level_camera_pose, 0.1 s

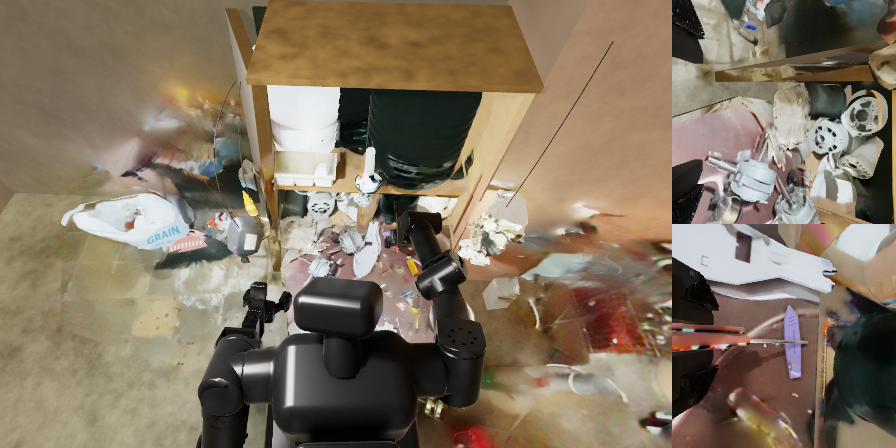R 240 1316 763, 0 95 31, 100 -1 1, 23. L -226 1208 524, 9 58 81, 99 2 -13, 82. Camera 1389, 0 83 55, 100 0 0
R560829441500595531600499501023 L444802381509558581599502487082

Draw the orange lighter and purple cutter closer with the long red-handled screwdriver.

R560828437500596528600500501000
